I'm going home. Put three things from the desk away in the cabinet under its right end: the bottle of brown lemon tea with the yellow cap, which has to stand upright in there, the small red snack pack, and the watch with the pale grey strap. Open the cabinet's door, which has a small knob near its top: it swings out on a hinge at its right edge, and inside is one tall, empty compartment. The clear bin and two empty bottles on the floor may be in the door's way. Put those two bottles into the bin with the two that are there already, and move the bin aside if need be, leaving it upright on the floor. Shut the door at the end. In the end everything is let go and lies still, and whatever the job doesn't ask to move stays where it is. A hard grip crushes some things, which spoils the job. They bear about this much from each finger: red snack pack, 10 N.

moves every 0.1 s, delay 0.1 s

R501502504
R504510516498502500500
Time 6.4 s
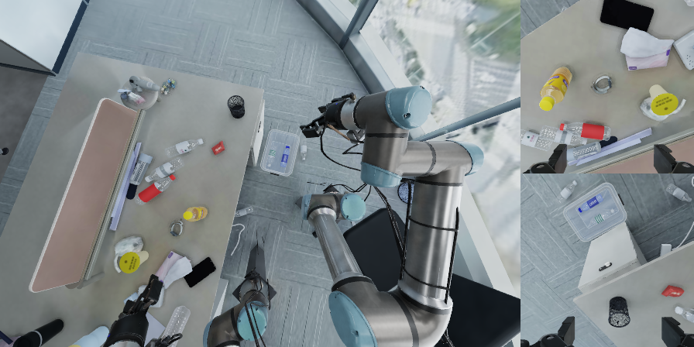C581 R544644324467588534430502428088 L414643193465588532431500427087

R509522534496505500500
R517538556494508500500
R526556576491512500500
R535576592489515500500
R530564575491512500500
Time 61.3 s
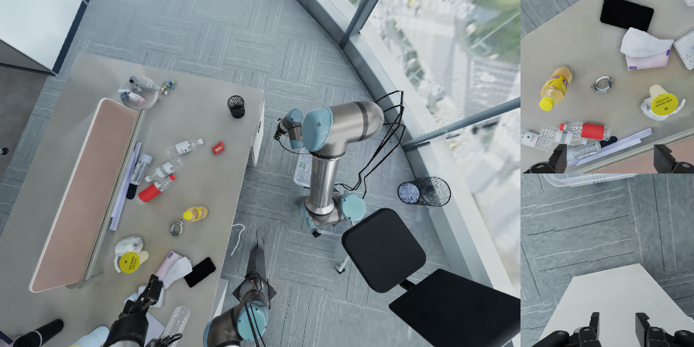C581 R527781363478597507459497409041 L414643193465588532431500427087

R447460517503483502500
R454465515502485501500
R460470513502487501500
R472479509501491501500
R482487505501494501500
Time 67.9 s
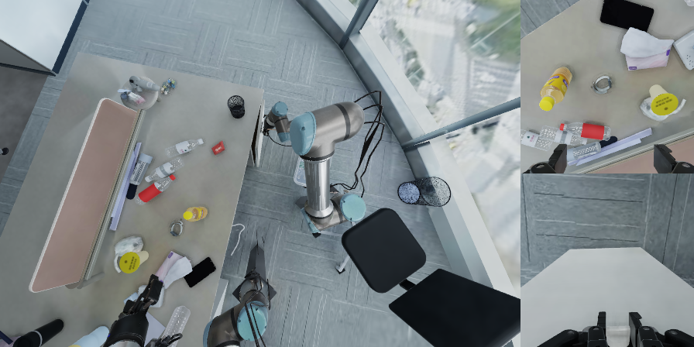C581 R509784370476597503484499401027 L414643193465588532431500427087

R500500500500500500490
R500500500500500500490
R499500499
hold
hold
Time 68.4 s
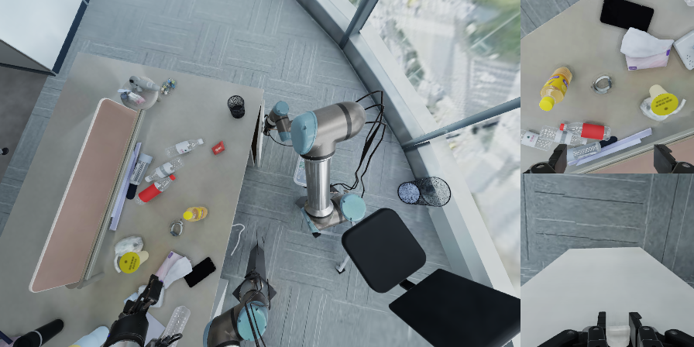C581 R509783370475597502486499401027 L414643193465588532431500427087

hold
hold
R499500499500500500514
hold
hold
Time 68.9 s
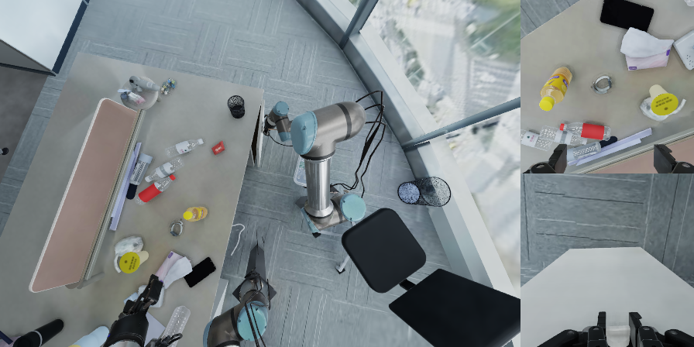C581 R509783370475597503485499401027 L414643193465588532431500427087

hold
R500500500500500500495
R500500500500500500485
R500500500500500500485
R500500500500500500485
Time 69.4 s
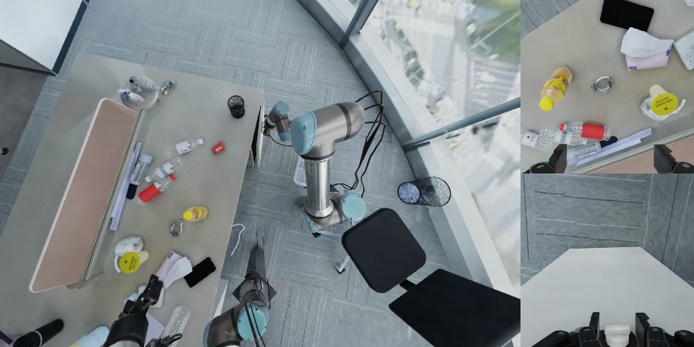C581 R509783370475597503485499401034 L414643193465588532431500427087

hold
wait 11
R504500500500498500500
R507500500500496500500
R509500500500494500500
R511500500500493500500
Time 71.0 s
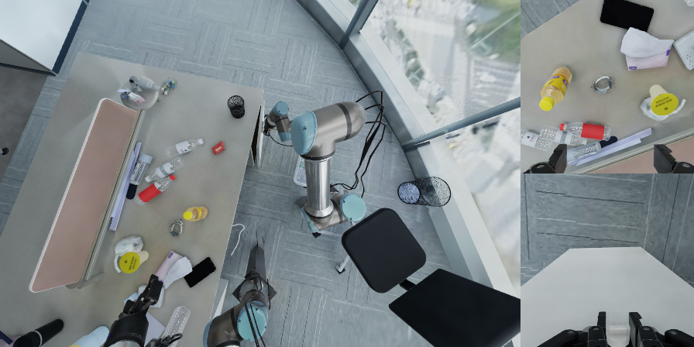C581 R510783370475597503487499401027 L414643193465588532431500427087

R511500500500493500500
R511500500500494500500
R510500500500494500500
R509500501500495500500
R509500501499495500500
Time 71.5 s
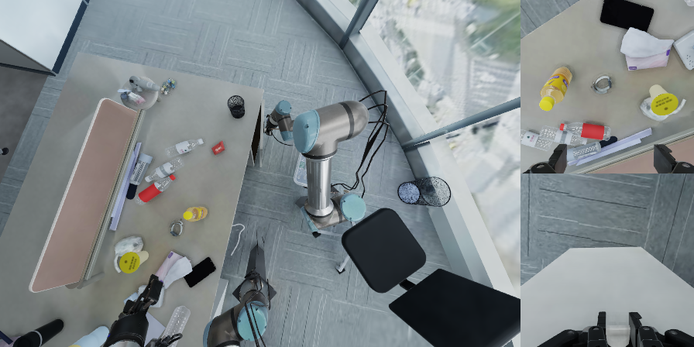C581 R513783370475597501493499400027 L414643193465588532431500427087

R508500501499496500500
R507500501500496500500
R507500501500496500500
R506500501500497500500
R506500500
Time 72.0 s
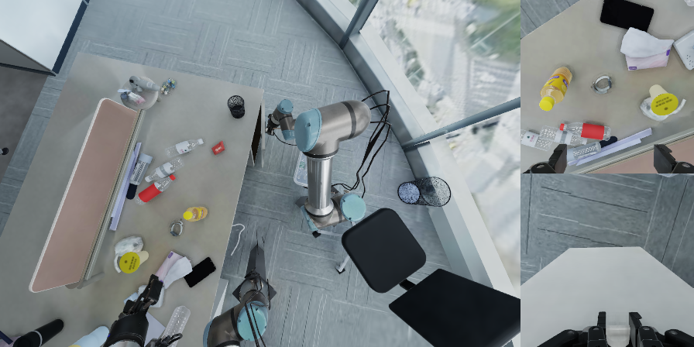C581 R515783371475597500498499400027 L414643193465588532431500427087

R505500501500498500500
R505500501500498499500
R505500501500497499500
R506500501
R506500501
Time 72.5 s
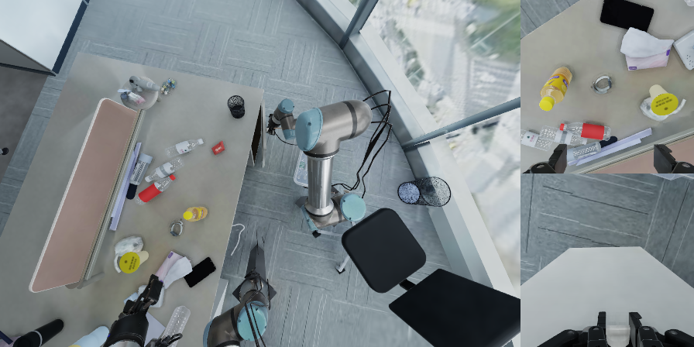C581 R516783371475597499501499400027 L414643193465588532431500427087

R506500501500497500500
R506500501
R506500501
R505500501500497500500
R504500501
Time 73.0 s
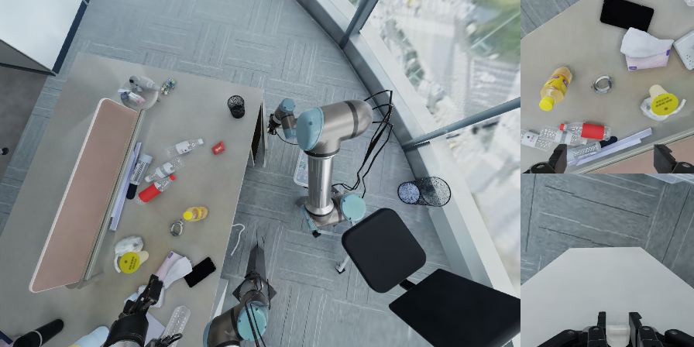C581 R517783371475597498503499400027 L414643193465588532431500427087

R504500500
R503500500
hold
hold
hold
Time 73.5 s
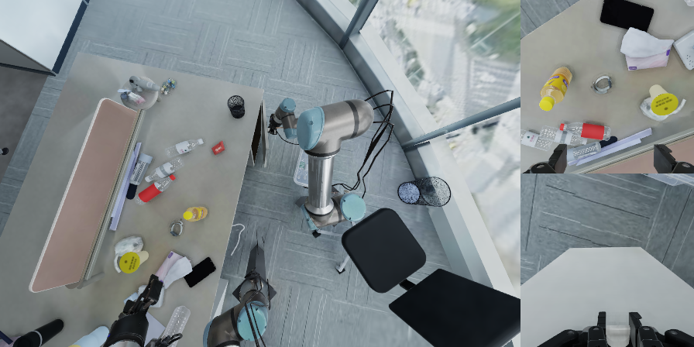C581 R518783371475597498505499400027 L414643193465588532431500427087

hold
R501500500500500500516
R501500500500500500516
R501500500500500500516
R501500500500500500516
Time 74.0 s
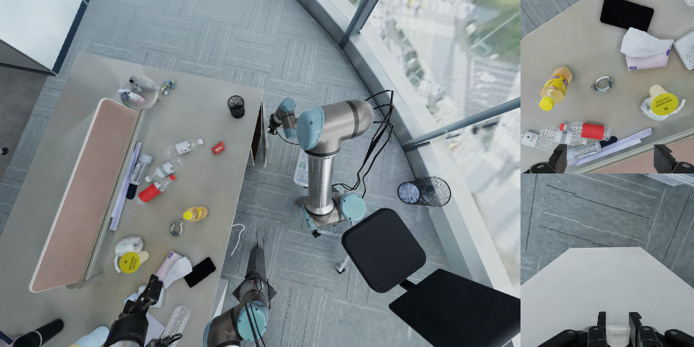C581 R518783371475597498505499400033 L414643193465588532431500427087

hold
hold
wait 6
R502488500
R503477500501499501500
R505459489
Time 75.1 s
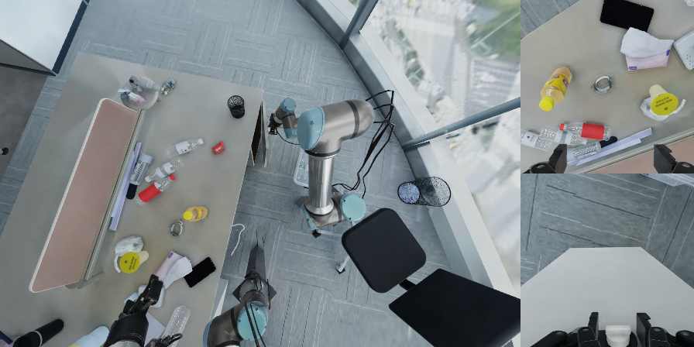C581 R518783371475597498505499400043 L414643193465588532431500427087

R506446477
R500437463
R494433452
R478435450
R464438451
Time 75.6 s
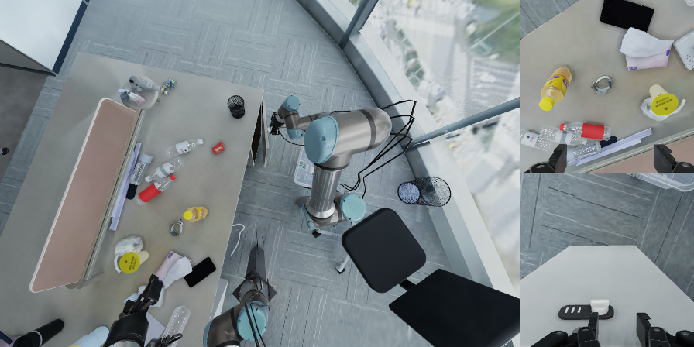C581 R519767364474597499506500400043 L414643193465588532431500427087

R457446457
R455453462
R460462470
R466469476
R476479484
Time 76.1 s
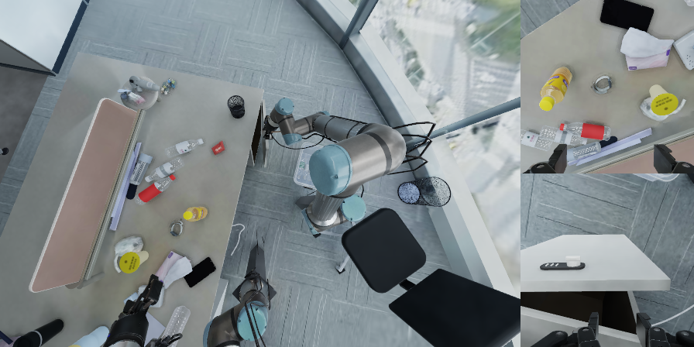C581 R507751352474597499506500400043 L414643193465588532431500427087

R485487490
R491493494
R495497497
R497498498
hold
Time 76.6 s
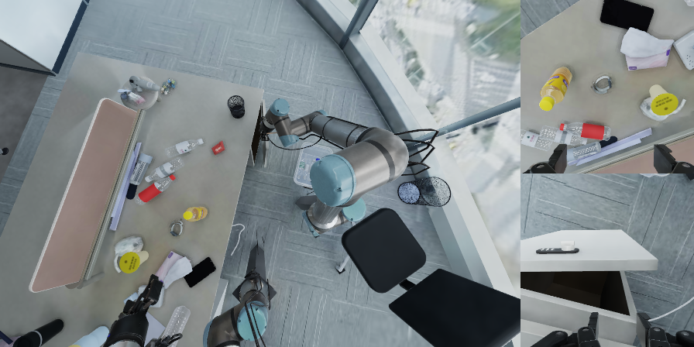C581 R503747349474597499506500400043 L414643193465588532431500427087

hold
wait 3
R501517503
R500554505
R501589503500499500500
R503599500
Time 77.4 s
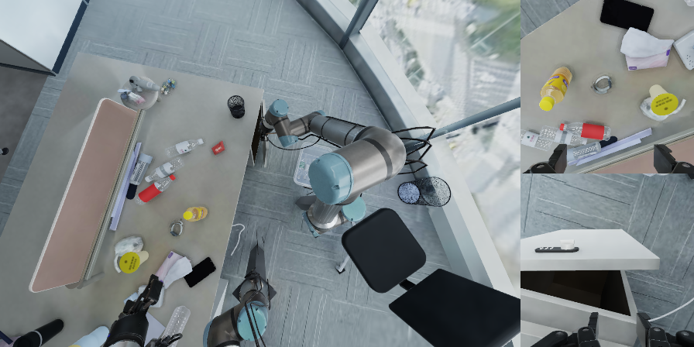C581 R502751349474597499506500400043 L414643193465588532431500427087

R503579498
R503553497
R502530497
R502516498
R501508499
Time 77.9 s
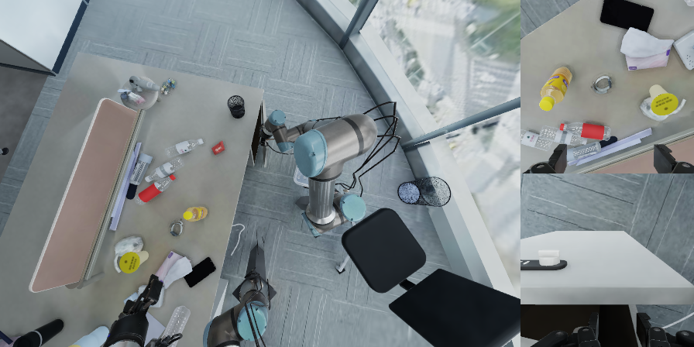C581 R502771349474597499507500400043 L414643193465588532431500427087

R501504499
hold
hold
R500498500
R500497500
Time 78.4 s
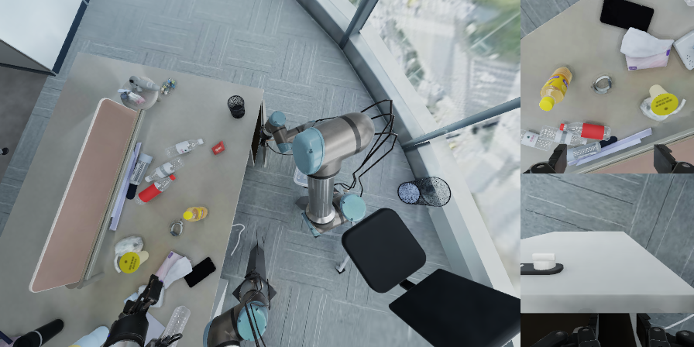C581 R503774349474597498507500400043 L414643193465588532431500427087

R500497500
R500497500
R500498501
hold
hold
hold
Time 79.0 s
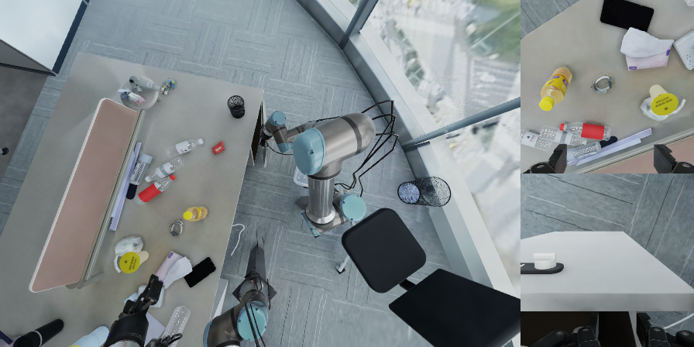C581 R503773349474597498507500400043 L414643193465588532431500427087

hold
R502501502
R507501507500497499500
R516502515500494499500
R527503524500491498500
R539503533501487497500
R551504540501484497500
R562504546501481497500
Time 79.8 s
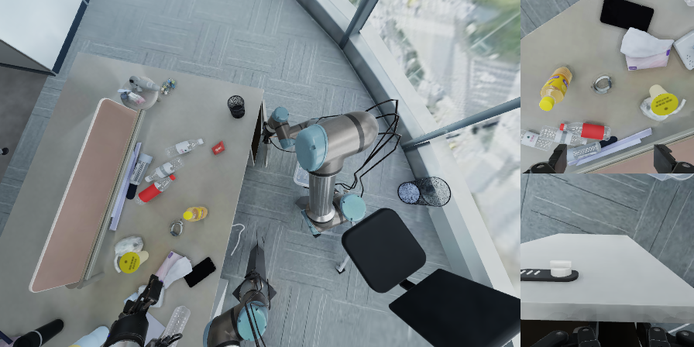C581 R508773354476597497514501401043 L414643193465588532431500427087

R572504549500478497500
R580503549500476497500
R586503548499475498500
R590502545499474499500
R591501541498474500500
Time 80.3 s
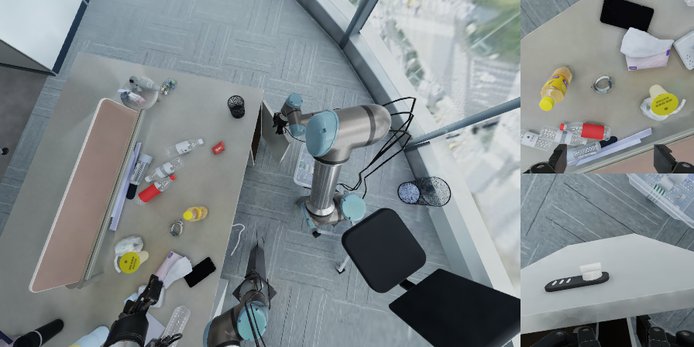C581 R530774369479598492536500407043 L414643193465588532431500427087

R589500535498475501500
R585499529498477502500
R578498524498479502500
R569498518498481503500
R557499514498485503500
